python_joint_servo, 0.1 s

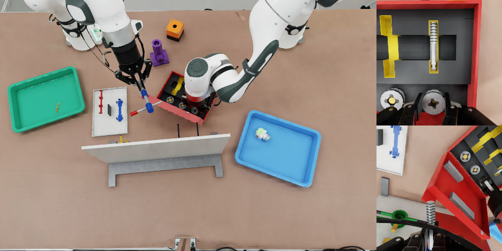R joints 69 -11 -26 -135 -24 147 -143, 435 -143 289, 38 17 -91, -41 91 0, 13. L joints -25 37 -26 -108 24 140 142, 416 55 28, 0 0 -100, 44 90 0, 36. Camera 850 35 1043, -33 -1 -94, 0 100 -1
right.servo_j([1.200, -0.190, -0.449, -2.360, -0.412, 2.558, -2.500])
right.gripper.move(0.013)
left.servo_j([-0.433, 0.654, -0.448, -1.892, 0.416, 2.448, 2.473])
left.gripper.move(0.036)

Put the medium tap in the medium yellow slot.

right.gripper.move(0.000)
left.servo_j([-0.436, 0.661, -0.440, -1.899, 0.422, 2.461, 2.462])
left.gripper.move(0.000)
